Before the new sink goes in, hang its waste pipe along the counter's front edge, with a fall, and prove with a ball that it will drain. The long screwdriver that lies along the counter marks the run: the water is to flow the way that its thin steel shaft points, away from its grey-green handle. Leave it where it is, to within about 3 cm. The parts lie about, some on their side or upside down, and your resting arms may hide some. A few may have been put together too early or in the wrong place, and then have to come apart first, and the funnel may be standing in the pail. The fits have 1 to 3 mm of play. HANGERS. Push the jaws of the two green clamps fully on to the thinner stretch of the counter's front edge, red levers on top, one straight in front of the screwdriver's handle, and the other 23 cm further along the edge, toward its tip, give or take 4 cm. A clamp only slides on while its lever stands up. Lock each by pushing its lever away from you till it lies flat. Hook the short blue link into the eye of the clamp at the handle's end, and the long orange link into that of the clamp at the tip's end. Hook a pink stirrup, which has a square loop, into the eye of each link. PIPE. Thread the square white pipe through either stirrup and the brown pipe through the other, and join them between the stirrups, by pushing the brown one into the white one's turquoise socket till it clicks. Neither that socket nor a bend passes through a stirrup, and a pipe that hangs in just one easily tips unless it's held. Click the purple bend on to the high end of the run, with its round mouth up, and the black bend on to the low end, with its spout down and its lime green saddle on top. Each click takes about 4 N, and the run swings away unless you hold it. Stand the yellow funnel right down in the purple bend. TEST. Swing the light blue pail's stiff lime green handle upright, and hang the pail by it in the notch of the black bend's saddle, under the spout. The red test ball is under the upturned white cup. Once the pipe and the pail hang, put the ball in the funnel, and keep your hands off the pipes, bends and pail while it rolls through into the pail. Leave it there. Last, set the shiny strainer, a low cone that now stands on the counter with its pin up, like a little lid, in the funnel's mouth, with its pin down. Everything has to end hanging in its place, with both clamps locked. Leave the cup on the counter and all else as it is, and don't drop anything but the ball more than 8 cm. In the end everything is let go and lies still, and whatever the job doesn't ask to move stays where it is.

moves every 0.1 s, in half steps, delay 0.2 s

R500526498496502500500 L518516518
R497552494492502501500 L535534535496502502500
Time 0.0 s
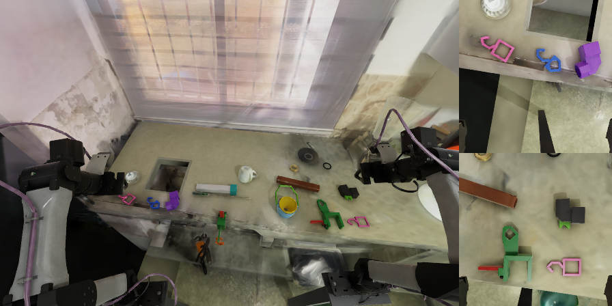C551 R622647347500589546600498503090 L401648336497590543600501504090

R496594478484504501500 L569560556496502504500
R493612465480506502500 L591574572497500506500
R490618451482508500482 L609582568501496508500
R489616445482508500482 L614578564507490507500
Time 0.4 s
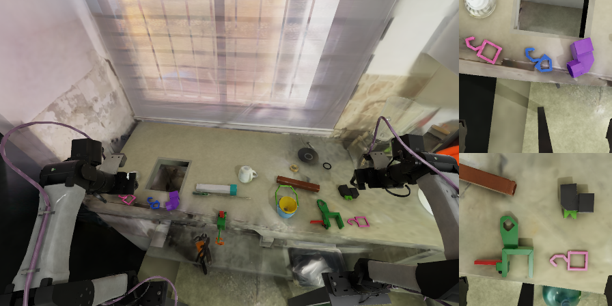C551 R622659345499593538600500502090 L410655340499592539600502499090

R491616445486508499471 L619574545513488507493
R493618448486508497480 L624568535519486506493
R497608464492508497475 L626566517521486506491
R498598480496506496485 L629566504524486504495
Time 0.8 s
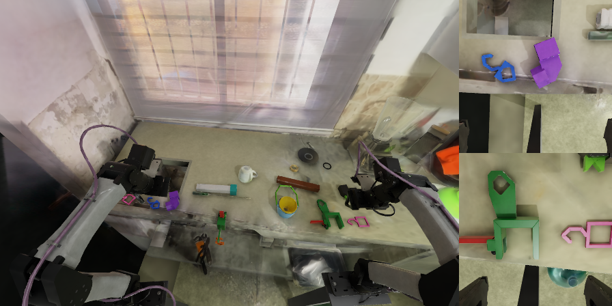C551 R620681334499597523600501499058 L432670346497593536600506492085

R500570502504504498492 L625566487526488502492
R501552514506504497500 L622564475528488499494
R502526518506502497500 L619562459532488495491
R501512512 L616560451533490491494
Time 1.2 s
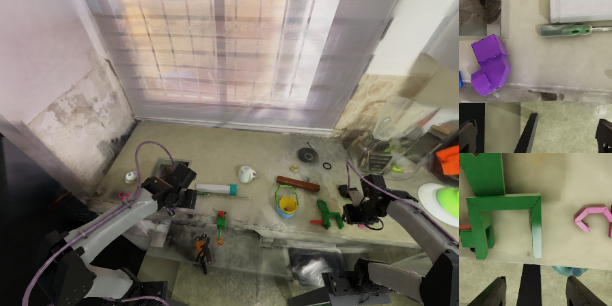C551 R619699328500598518600500497039 L458685340495590543599511488073

R501502506 L609562438535492487491
L602562432537492483494
R497502494 L589562438536492479493
R497502492 L578560447534492475500
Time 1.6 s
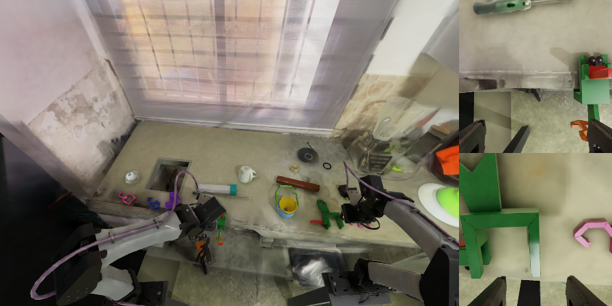C551 R619700331501598520600500497039 L475697328499585552598511485063

R497502492 L553548483528490477500
R499502492 L537538511522490480500
R499502492 L520514526517490484500
R499502494 L512500523513492491500
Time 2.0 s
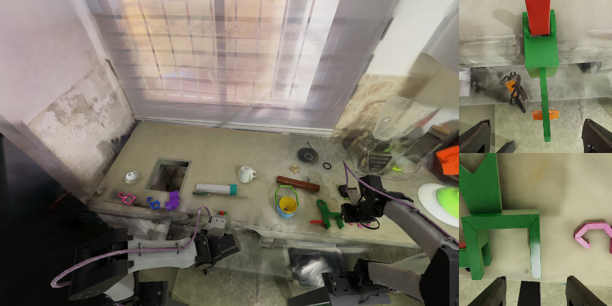C551 R619700331501598521600499496039 L486709317507579561598505482058

R500502496 L504492520512492495500
L497494516510494499500
L493496513508494501500
L493498513506494501500
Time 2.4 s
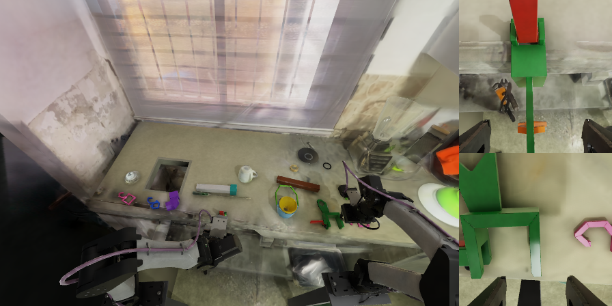C551 R619700330501598520600499496039 L490710319510576564599500484058

L491500509504496504500
L493502507
L494500505
hold
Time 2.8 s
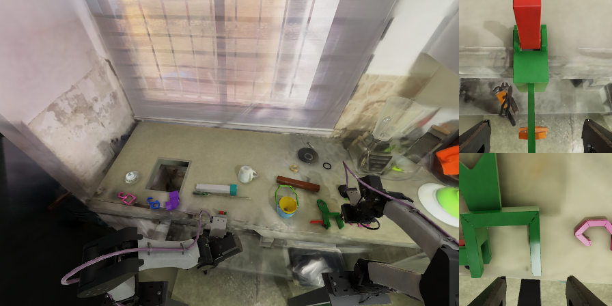C551 R619700330501598520600499496039 L489710320509575566599501486058

hold
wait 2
R500520502 L501516514
R500540504500496500500 L503530528500500500500
R499556508500494500500 L506542540
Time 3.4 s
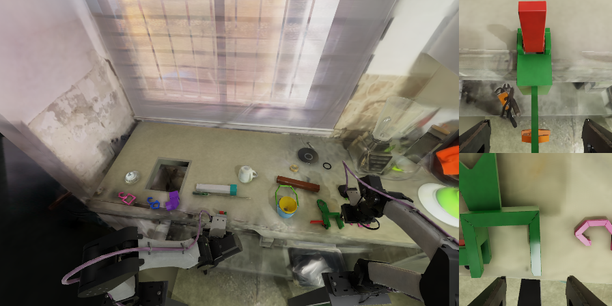C551 R619701330501598519600499496039 L489710320508574566599501487058

R500558518504492500500 L510544539502502500500
R501546528510492499500 L517536533
R501536532512494499500 L520528526502506496500
R501528532512494499500 L522522522499508494500
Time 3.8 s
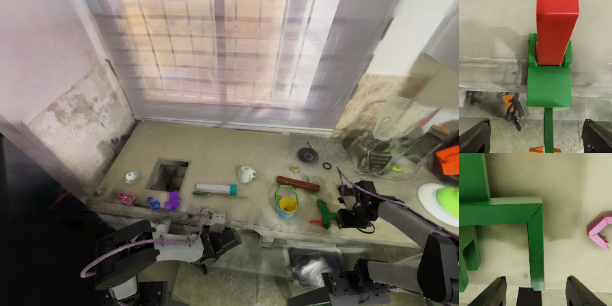C551 R619710328501599514600500497039 L487717327504574567599504490058

R501526530512496499500 L520520522499508494500
R500516522510496499500 L519514512497508494500
R500506518508496499500 L518508504497508494500
R500498518508496499500 L520502496495508494500
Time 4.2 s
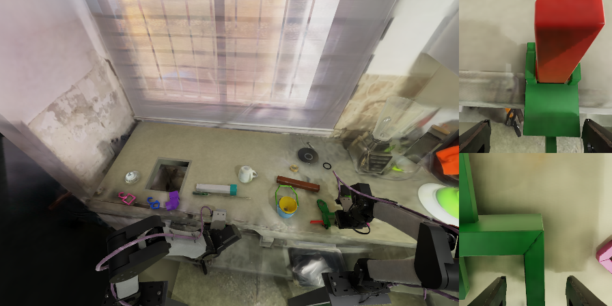C551 R619716330501599516600499498039 L487721331504573568599504490058

R499498514506496499500 L516502495496506496500
R499498510504496500500 L513504493496506496500
R499498510 L513504493496506496500
R499498508 L514502495496506496500
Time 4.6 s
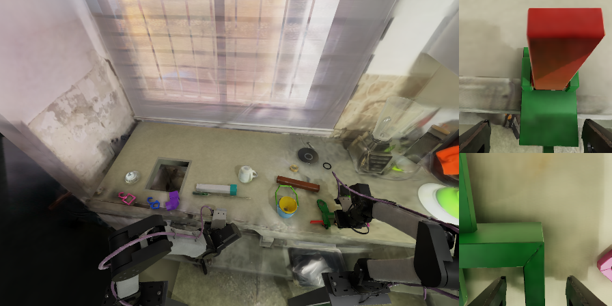C551 R619716331501598518600499498039 L488721332505573569599503490058

R501498506 L510502495
R501498506 L506500497
R500498504 L504500500
R500498504
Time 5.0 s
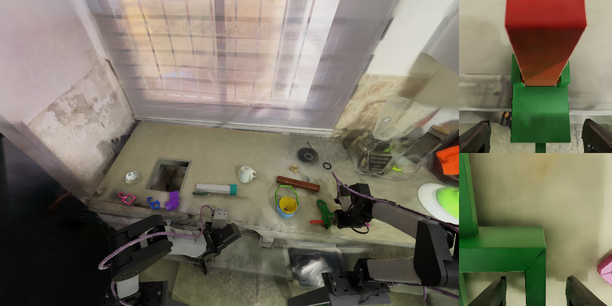C551 R619716331501598518600499499039 L489721331508574567599501487058

R500498502
hold
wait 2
R500498502502500500462 L500498500500500502465
R500498502502500500462 L500498500500500500465
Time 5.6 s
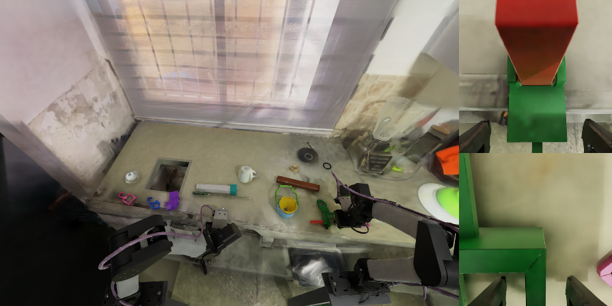C551 R619716332501598518600499499039 L490721331508574567599501487058

R500498502502500500485 L500498500500500502482
R500498502502500500492 L500498500502498502491
R500498502502500500492 L500498500502498502490
R500498502502500500492 L498498500502498502490
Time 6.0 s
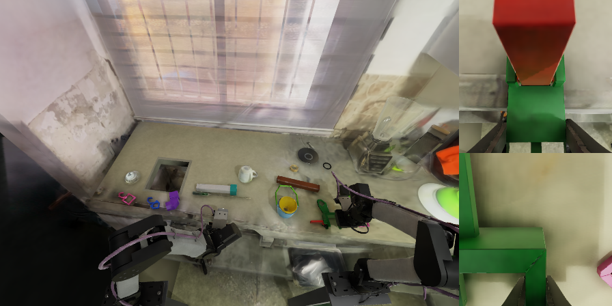C551 R619716332501598519600499500009 L490721331508574567599501487034

L496498502
L496498502
L496498502
L496498502
L496498502
L496498502
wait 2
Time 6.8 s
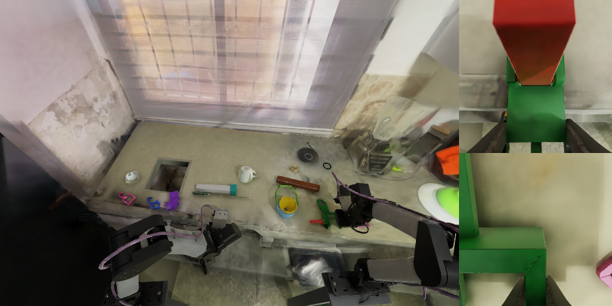C551 R619716332501598519600499500009 L490721331507574567599502487034

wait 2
L506498499
L514498495
L519498492
L525498492
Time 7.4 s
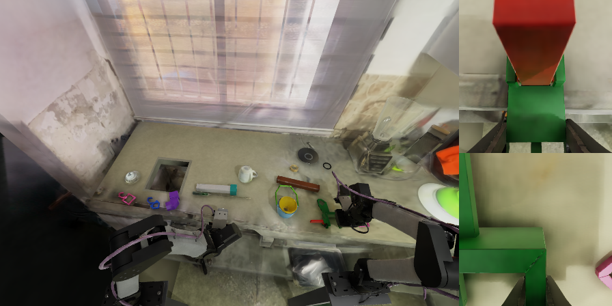C551 R619716332501598520600499500009 L490721331506574567599502488034

L533498491
L539498488500506498490
L539498488498508496490
L547500488497510494490
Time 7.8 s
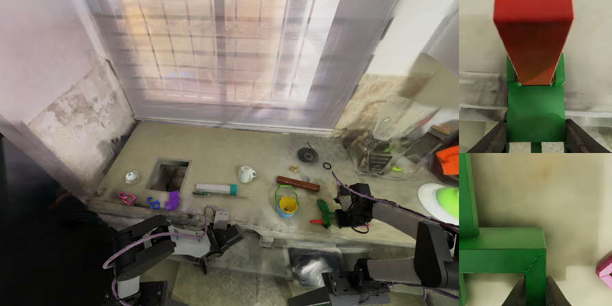C551 R619716332501598519600499500009 L490721331502573568600504492034

L553500485497510494490
L561500484497512492490
L567500484495514490490
L573500483495516490490
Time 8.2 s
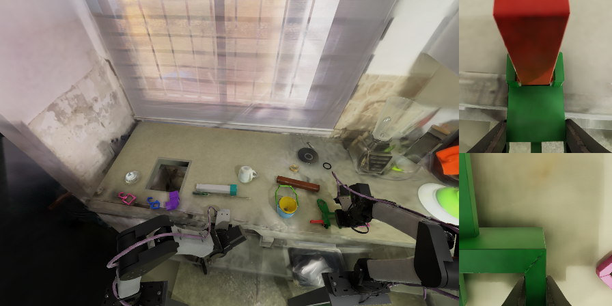C551 R619716332501598519600499500009 L490721331499572569600507495034

L581500483495518488490
L587500482495520486490
L595500481493522485490
L602498479492522483490
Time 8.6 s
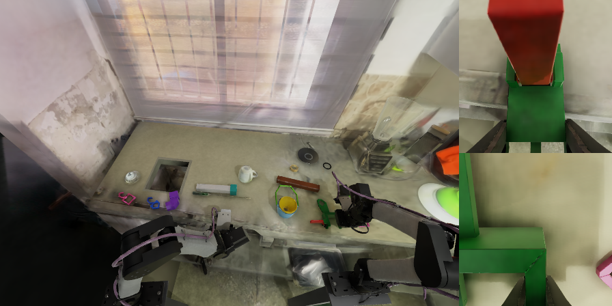C551 R619716332501598519600499500009 L491721331495572570600509498034

L608498478492524481490
L617498479492526479490
L500500500500500500490
L500500500500500500490
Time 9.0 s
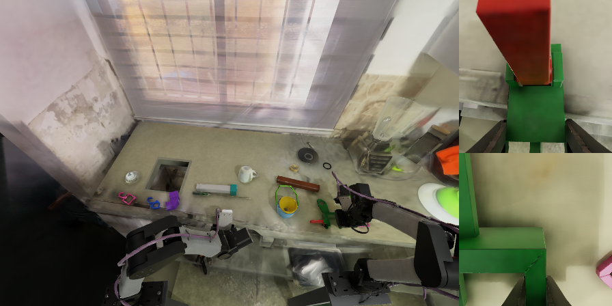C551 R619716332501598519600499500009 L491721331489570570599514501035

L504502498
L506502497
L506502495495512490490
L508502495492522481490
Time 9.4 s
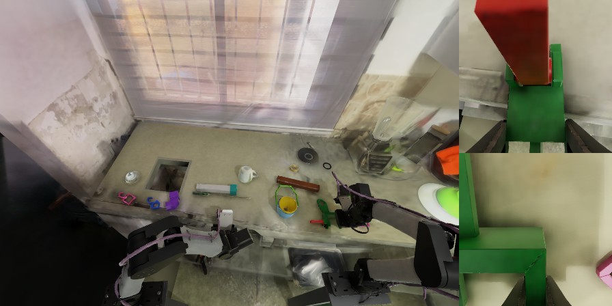C551 R619716332501598519600499500009 L491721331489570570599514502035

L511502491489530473490
L519500488485534469490
L523500490483532469490
L527500489483532469490
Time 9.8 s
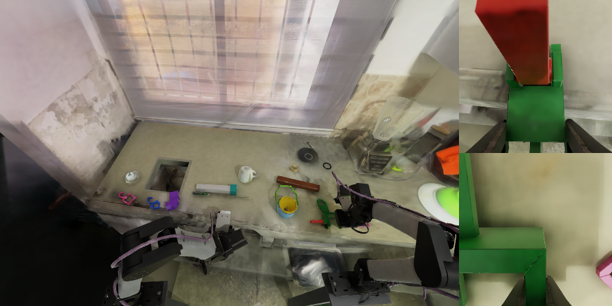C551 R619716332501598519600499500009 L490721331498570571600508495035

L537502487486526475490
L545502486486518479490
L545502486488514481490
L551500485488512481490
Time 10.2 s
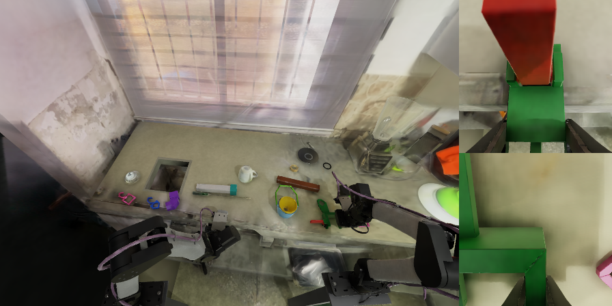C551 R619716332501598519600499500009 L489721331509571570599502485034

L559500485488512481490
L563500484488512481490
L567500484488512481490
L566500480488512481490
